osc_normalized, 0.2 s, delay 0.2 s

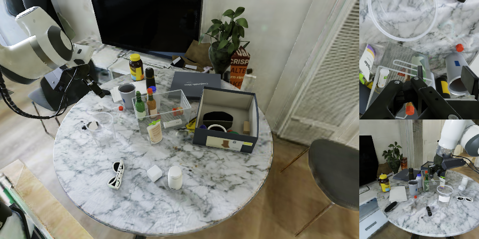R 480 200 228, 33 -7 -94, 23 97 1, 57. Camera 144 -467 731, 57 43 -70, 61 -79 2

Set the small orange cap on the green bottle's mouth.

[0.054, 0.071, -0.093, -0.018, -0.030, -0.015, -0.14]
